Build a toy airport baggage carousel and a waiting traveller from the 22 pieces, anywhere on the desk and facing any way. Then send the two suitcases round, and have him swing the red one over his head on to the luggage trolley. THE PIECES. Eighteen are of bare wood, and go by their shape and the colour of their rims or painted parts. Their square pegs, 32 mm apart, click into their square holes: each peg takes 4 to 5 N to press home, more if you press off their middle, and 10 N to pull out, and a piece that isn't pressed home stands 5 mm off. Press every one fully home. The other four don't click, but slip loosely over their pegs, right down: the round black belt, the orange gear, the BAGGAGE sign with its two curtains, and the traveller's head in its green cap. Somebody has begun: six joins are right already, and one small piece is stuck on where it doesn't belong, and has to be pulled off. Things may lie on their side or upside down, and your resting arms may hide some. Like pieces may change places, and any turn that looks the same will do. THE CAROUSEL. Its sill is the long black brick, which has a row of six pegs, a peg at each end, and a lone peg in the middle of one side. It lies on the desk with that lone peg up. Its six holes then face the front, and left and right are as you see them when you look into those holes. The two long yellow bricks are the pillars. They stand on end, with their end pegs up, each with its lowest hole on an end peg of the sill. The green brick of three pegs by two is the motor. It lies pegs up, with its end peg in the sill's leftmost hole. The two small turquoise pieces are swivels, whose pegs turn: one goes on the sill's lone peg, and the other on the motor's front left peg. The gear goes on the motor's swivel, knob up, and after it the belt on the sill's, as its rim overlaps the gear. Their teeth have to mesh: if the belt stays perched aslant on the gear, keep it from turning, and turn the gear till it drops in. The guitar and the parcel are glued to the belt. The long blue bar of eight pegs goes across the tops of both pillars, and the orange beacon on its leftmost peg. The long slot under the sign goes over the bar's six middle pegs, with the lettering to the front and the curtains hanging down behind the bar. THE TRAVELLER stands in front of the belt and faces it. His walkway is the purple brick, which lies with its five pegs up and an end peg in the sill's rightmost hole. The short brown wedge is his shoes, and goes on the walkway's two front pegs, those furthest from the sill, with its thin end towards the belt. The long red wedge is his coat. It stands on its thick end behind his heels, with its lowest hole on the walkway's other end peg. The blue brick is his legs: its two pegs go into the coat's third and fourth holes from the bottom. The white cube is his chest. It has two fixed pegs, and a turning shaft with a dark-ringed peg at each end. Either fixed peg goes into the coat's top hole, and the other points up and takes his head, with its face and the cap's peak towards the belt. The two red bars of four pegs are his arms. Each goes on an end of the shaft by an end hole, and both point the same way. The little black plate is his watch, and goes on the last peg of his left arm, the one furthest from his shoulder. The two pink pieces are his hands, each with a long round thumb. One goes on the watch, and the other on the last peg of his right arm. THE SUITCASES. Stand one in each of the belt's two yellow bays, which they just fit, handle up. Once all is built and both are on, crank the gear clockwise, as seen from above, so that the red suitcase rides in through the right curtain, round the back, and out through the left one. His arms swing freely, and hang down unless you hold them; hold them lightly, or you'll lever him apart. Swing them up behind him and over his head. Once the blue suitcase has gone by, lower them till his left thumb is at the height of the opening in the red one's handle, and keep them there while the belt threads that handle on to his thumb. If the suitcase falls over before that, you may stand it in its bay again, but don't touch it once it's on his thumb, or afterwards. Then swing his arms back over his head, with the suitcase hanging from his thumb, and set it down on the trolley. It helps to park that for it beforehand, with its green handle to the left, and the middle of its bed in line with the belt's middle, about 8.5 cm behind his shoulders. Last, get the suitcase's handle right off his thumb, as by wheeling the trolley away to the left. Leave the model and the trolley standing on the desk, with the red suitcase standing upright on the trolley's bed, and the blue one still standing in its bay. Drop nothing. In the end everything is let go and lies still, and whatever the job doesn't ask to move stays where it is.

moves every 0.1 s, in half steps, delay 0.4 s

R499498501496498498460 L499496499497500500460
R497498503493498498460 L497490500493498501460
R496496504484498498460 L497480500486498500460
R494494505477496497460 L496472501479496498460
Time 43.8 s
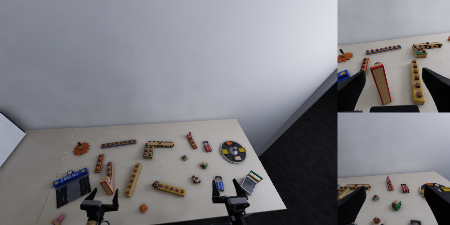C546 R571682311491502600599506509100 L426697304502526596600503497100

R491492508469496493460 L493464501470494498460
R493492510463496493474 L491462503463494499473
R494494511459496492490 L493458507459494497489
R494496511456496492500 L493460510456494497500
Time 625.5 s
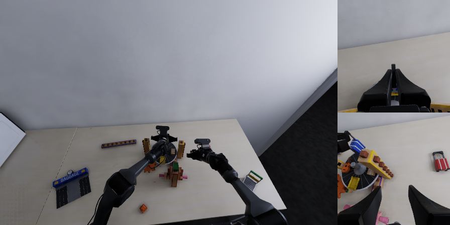C546 R542695355474580554597522514045 L499699390508559580600497492007

R482534495468496513500
R482530495471494513500
R483528497473494512500
R489524494479496509500
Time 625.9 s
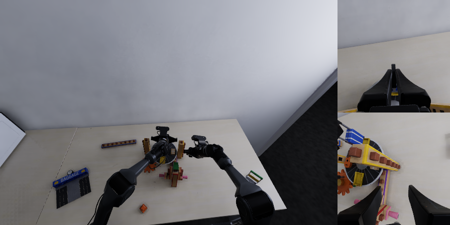C546 R537702357465587535594534509045 L498700390508559580600497492007

R490520493480496508500
R490518493480496511500
R489520494480494511500
R493518493483496508500
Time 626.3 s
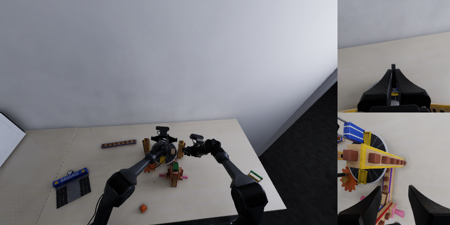C546 R534705358459588525591540507045 L498700390508559580600497492007

R493516493484496507500
R493514493483496508500
R495514491486496505500
R499512490487496504500
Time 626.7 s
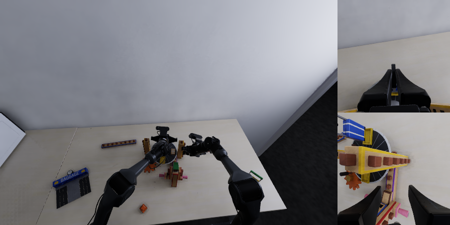C546 R532706359455587519589545505045 L498700390508559580600497492007

R502512490491498503500
R502510490491498503500
R502512490491498503500
R503512489490498501500
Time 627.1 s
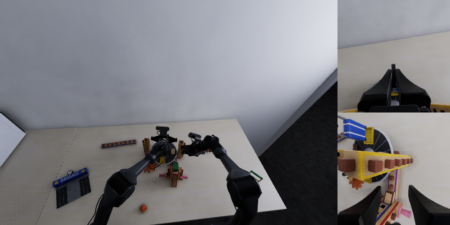C546 R531707359453587517588547504045 L498700390508559580600498492007

R505512490493498501500
R505512490493498501500
R505512490493498501500
R503512489490498501500
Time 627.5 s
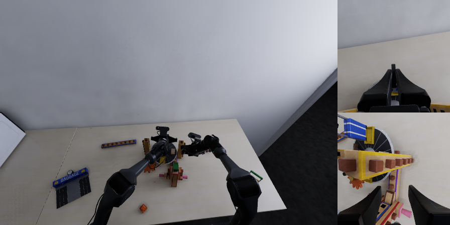C546 R531707359452586516588547504045 L498700390508559580600498492007

R505512487490498501500
R505512487490498501500
R505512490490500501500
R505512490490500501500
R503512489491500503500
R505512490491498503500
R505512490490498501500
R503512489492498500500
R503512489492498500500
R503512489492498500500
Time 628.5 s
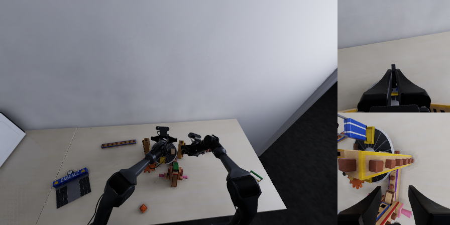C546 R531707359452586516588548505045 L498700390508559580600498492007

R503512489492498500500
R503512489492498500500
R503512489492498500500
R503512489492498500500
R503512489492498500500
R503510492493500501500
R503508494
R503504497
R501504499
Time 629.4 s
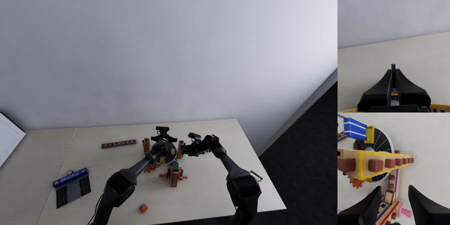C546 R531707359452587515588548504045 L498700390508559580600498492007

R500504497
R500502497 L499506499
R500502497 L497512500
R500504497 L499510501500500497494
R500504497 L501510501
R500504497 L504512502
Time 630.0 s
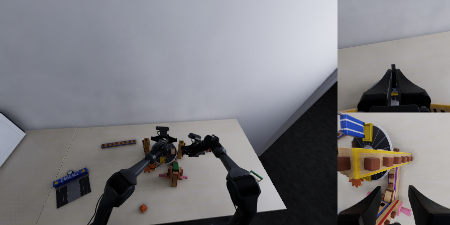C546 R531708358452587514588548504045 L498701390508560580600498492007

R500504497 L503510503
R500504497 L503504503
L503500503
L503496503
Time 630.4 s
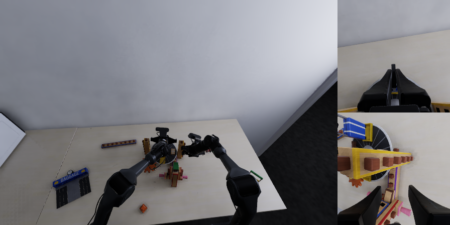C546 R531708358452587514588548504045 L497703390507560580600498492007

L503496503
hold
hold
hold
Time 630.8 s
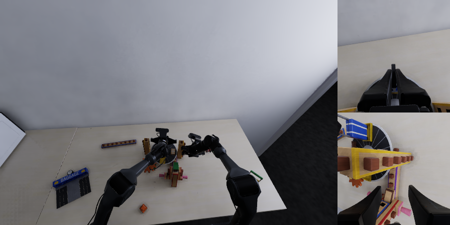C546 R531708358452587513588548503045 L498704390508560580600498492007

hold
hold
hold
hold
hold
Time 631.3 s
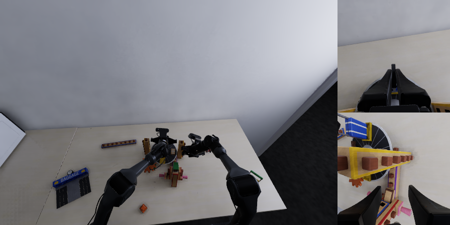C546 R531708358452587513588548503045 L498704390508560580600497492007

L501502501
L500502503
L501506501
L501512501
L501514501
L501516499
L501514499
L501510499
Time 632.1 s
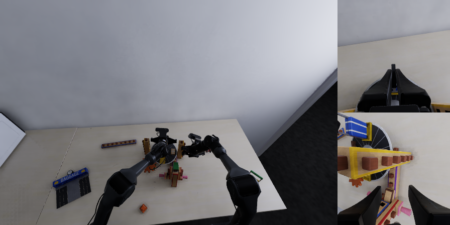C546 R531708358452587513588548503045 L498704390509559580600497492007

L501506499
L501504499
L501504499
L501504499
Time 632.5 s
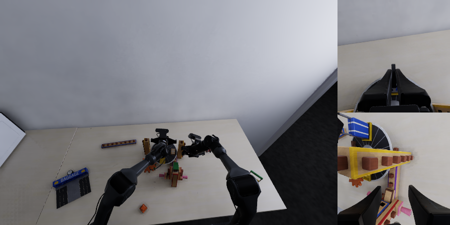C546 R531708358452587513588548503045 L498706390508559580600496492007

L501504499
L501504499
L501504499
L501504499
L501504499
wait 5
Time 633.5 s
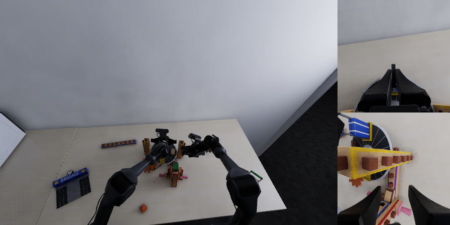C546 R531708358452587513588548503045 L498706390508559580600497492007

L501498499500500497526
L500498500500500497526
L500498500499500499518
hold
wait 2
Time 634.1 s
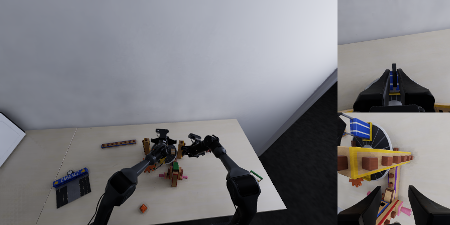C546 R531708358452587513588548503045 L498706390509559580600496492029

hold
R514504509502498496510 L499490490
R526508519505498490510 L499480482
R547514535508498485505 L498462466
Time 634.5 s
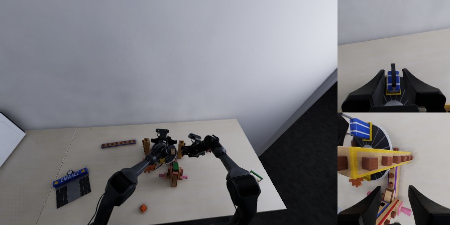C546 R531708358452587513588548503045 L498706390509560580600497491031

R564518547513496479500 L497452453
R575520550513494476500 L490446446
R579520552515494475500 L479444446497502500500
R576518549513494476500 L470448451
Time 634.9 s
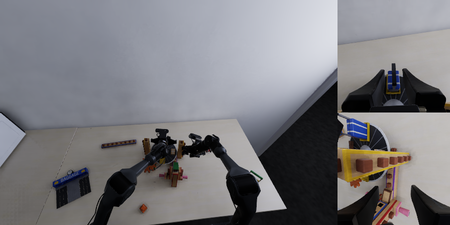C546 R534710360454588513589546503054 L498704389509559580600496492031

R576516549515494475500 L465450451494504500500
R581516550515496475500 L460450449493506498500
R582514552515496475500 L459450451492506500500
R585514552515496475500 L456452448493506498500
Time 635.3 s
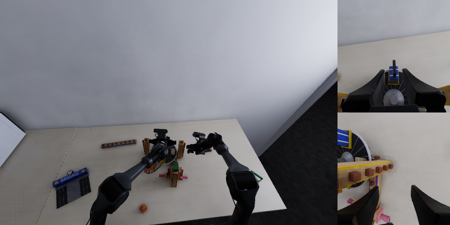C546 R546714366464592516593535508054 L496693381511559580599495491031

R586514551514494474500 L456454445494508497500
R585512549514494474500 L456458445494508497500
R582510546514494474500 L458456441496510496500
R579510543513494476500 L461456438496512496500
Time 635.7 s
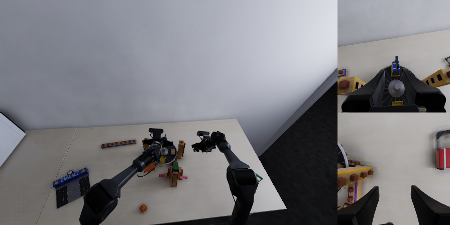C546 R558718372474595519596524512054 L490684373515561578599493487031

R572508539512494478500 L464460438499512496500
R561510536512496481500 L467462435499514496500
R550510533509496483500 L467464433500514494500
R541510532509498486500 L469466435500514494500
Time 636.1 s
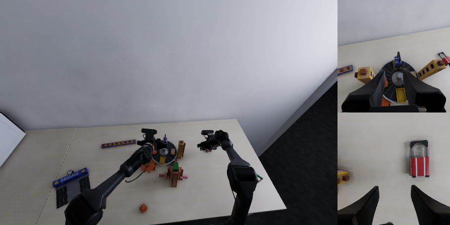C546 R570722377485597521598512516054 L484675363521562576598489482031

R526512528509498489500 L472468433503514494500
R513512526510498493500 L472468430504516493500
R505510523509498495500 L475470433504516493500
R502506517507498496500 L478472436507516493500
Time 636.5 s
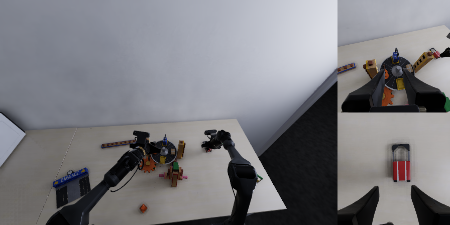C546 R578725380492597522598504518054 L479667353529560574595486474031

R502500514506498497500 L482476440507514493500
R501496513506498497500 L485484449506512495500
R501496513506500497500 L490490466504508496500
R501494513506500497500 L492494471504506496500
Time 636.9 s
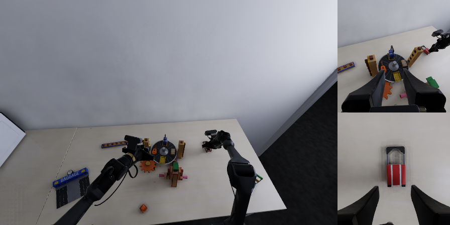C546 R579728382493597523598502518054 L474660342539556573592483465031

R501494513506500497500 L492496474503504497500
R501492513506500497500 L494496476503504497500
R501492513506500497500 L495494480503504497500
R501492513506500497500 L495498483503504497500
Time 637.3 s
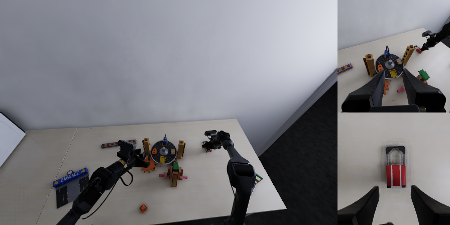C546 R579728382493597523598502519054 L472657334544552573589482459031

R501492513506500497500 L495498483
R501492513506500497500 L496500484503504497500
R501492513506500497500 L496498484
R501494510 L498502489
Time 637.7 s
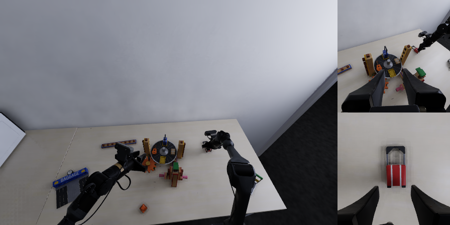C546 R579728382493597523598502519054 L472655331547549573588482456031

R500496506 L497502494
R500498503 L499504499
L499506499
L500506500
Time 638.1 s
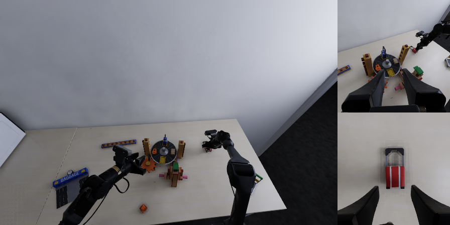C546 R580728383494597525598501519054 L471654328549548573587482454031

L500506500
L499506499
L499506499
L500506500
L500506500
L500506500
L500506500
L499506501
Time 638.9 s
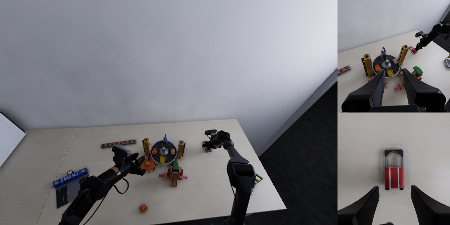C546 R580728383495597525598500519054 L471654328549547573587481454031

L499506501
L500506500
L500506500
L500506500
L499506501
L500506500
L500506500
L500506500
L499504501
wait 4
R498522507 L500504500
R498544513
R498558516
R497564514
R497552508
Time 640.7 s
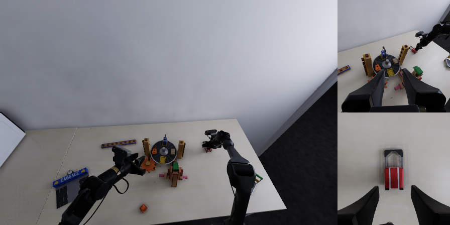C546 R580728384495597526598500519054 L471654328549548573587481454031

R497538506
R498522504
R497516503
R497512500
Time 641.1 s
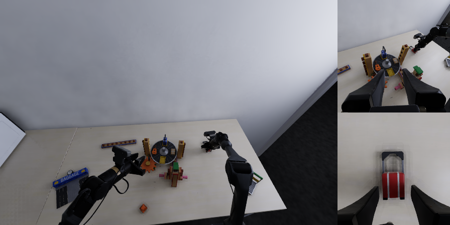C546 R580736386495597526598500519054 L471655328549548573587481454031

R497510500
R497510500
R497510500
R497510500499500501473
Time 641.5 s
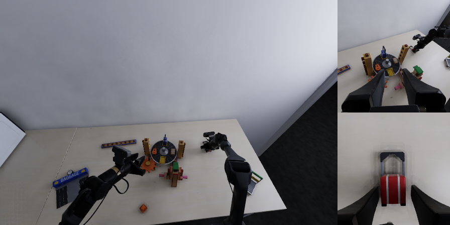C546 R580738386495596526598500519054 L471655328549548573587481454031

R497510500499500501473
R497510500499500501485
R499510499499500501488
R499510499499500501488
R500510500499500501488
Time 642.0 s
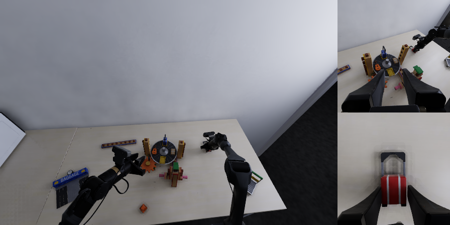C546 R580738386495596526598500519040 L471655328549548573587481454031

R500494500
R500478497
R490454490504498499490
R481432485509496497490
R466422469517490495490
R456428459523486492490
R456440456526484492490
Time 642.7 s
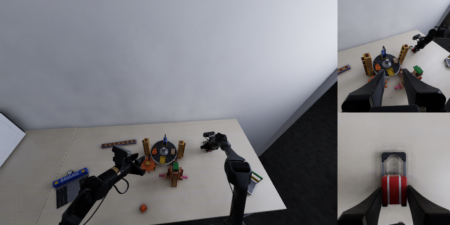C546 R580737386495596526598500519040 L471655328549548573587481454031

R456440459530484491490
R456438462533482491490
R461444471529486492490
R458440479530484494490
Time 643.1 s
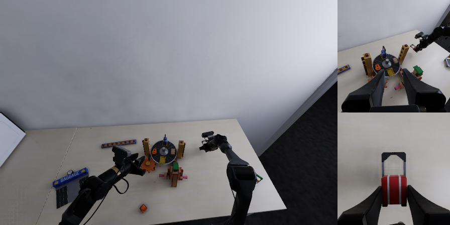C546 R573726379496594534597495526040 L471655328549548573587481454031

R454434480533482494490
R462444486528486495490
R458440487530484497490
R454436486531482498490
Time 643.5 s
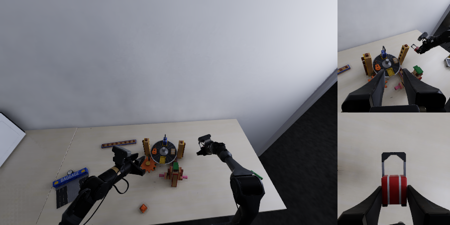C546 R566718372496588547593486533040 L471655328549548573587481454031

R461444488528484498490
R452440487530482499490
R447436484531478501490
R454442486527480502490
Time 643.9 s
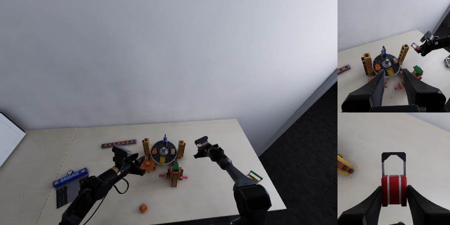C546 R559710368493580559589479539040 L471655328549548573587481454031

R451438483528480504490
R447436479528478504490
R451440480525482504490
R448436477528480504490
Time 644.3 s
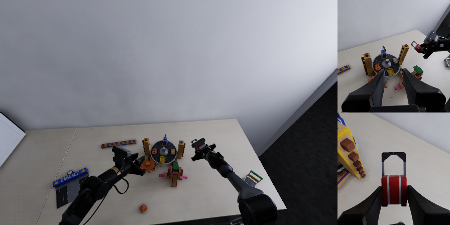C546 R551701365486571569584472546040 L471655328549548573587481454031

R446434474529480508490
R453440476527480505490
R450438473528480506490
R449434469529478508490
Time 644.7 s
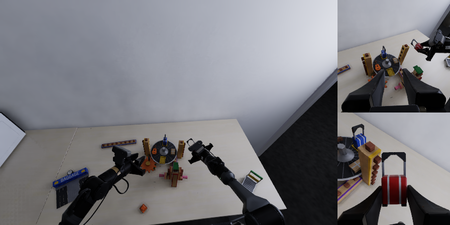C546 R543694361477561575579467551040 L471655328549548573587481454031

R454442472528480506490
R453440467528480506490
R449440463531478507490
R457446469528482506490
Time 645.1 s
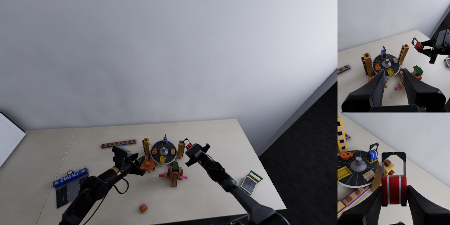C546 R535686356466550580575463555040 L471655328549548573587481454031

R454446466528480509490
R450444459529478514490
R459452465525482512490
R450454462525478512490
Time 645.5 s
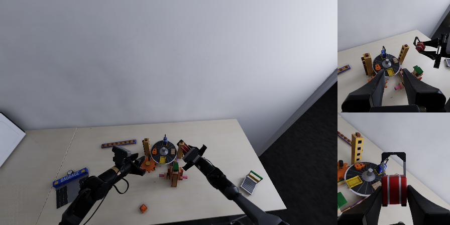C546 R526678350455538581568456559040 L471655328549548573587481454031

R443456457525476515490
R454464466521480513490
R447472462521476513490 L506498492500504500490
R438478460521472516490 L515498483500508500490
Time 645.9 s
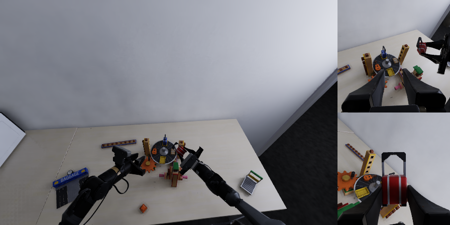C546 R519673344444526579564453561040 L471655328549548573587481454031

R447484467517476515490 L515498483500508500495
R442496467514476515490 L525494468500514500500
R442504467512476516490 L532492456500520500500
R454506475510482513490 L528494460499516499500
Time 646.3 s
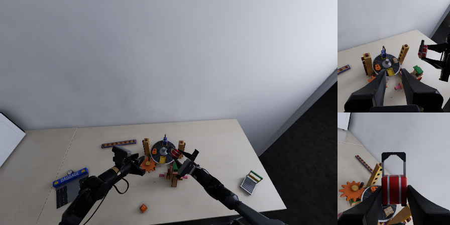C546 R511669338433513573559450564040 L471655328549548573587481454022

R464502479510484510490 L531496457497518500500
R472500482508486509490 L530496456497518500500
R475500482507488507490 L530496456497518500500
R481500485505490506490 L525494463497516500500
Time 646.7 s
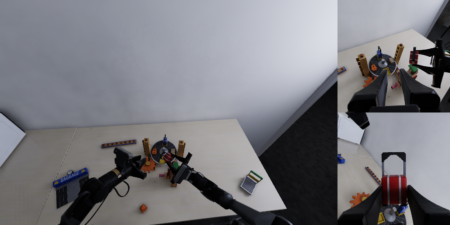C546 R501670332423504564554450568040 L475653323555547569583482447022

R483500488504492507490 L523500475499512499500
R486500491504494507490 L525502482500510500500
R486500491503494506490 L524502488500508500500
R487498493504496504490 L521504494500508500500
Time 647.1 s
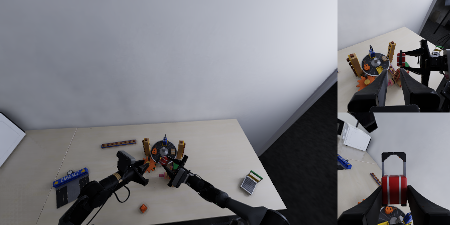C546 R498671329419499558551450570040 L479653318560548565579481441022

R493498496 L517508500
R497498500 L517510506
L518512508
R498498504 L515510505
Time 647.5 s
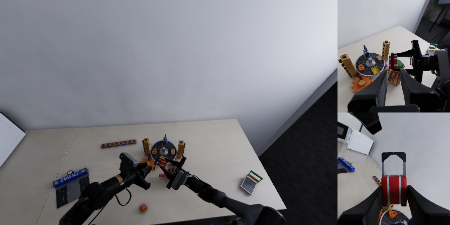C546 R496671328417497556550450571040 L482653316563547562576481438022

L510506502
L507504499
R499498501 L506504497
L506504497
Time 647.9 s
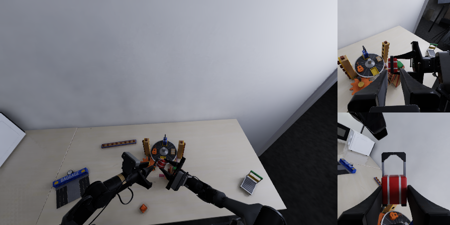C546 R495671327417496555549450571040 L484654317563547562576481437022

R500498503 L506504497
R500498503 L506504497
L506504497
L506504497
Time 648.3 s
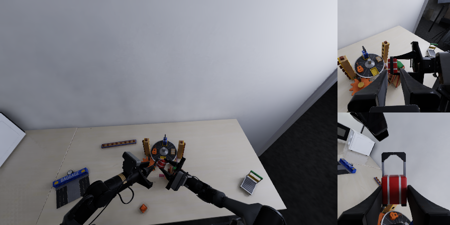C546 R495671327416496555549450571040 L484654317563547562576482437022

R500498503 L504504499
R500498503 L504502499
R501498504
R501498504
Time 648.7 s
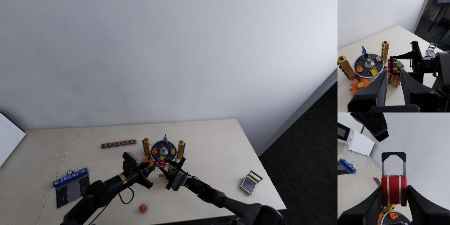C546 R495671327416496555549450571040 L484654317563547561575481437022

hold
hold
L508508514
L515516524499498499500
